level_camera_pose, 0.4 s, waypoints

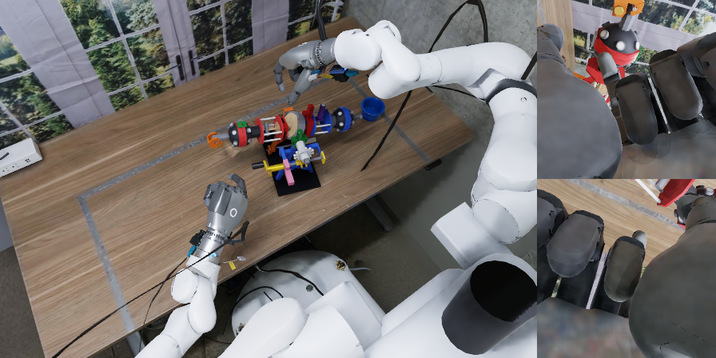R 48 731 656, -10 99 -10, 32 -7 -95, 36, tips -61 -131 237, -58 -177 237, -24 -130 145, -1 -129 144, 15 -131 138. L -111 893 490, -35 44 83, 36 -75 55, 37, tips -57 146 222, -58 192 222, -26 152 124, -7 162 127, 13 158 114. Camera 1093, 0 87 50, 100 0 0
R512683414490599490532493405036t500500500i500500500m500500500r500500500l500500500 L472723372465544583536425555037t500500500i500500500m500500500r500500500l500500500

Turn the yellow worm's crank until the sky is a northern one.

R548687419495600495535497406039 L480725377492567574508426567040
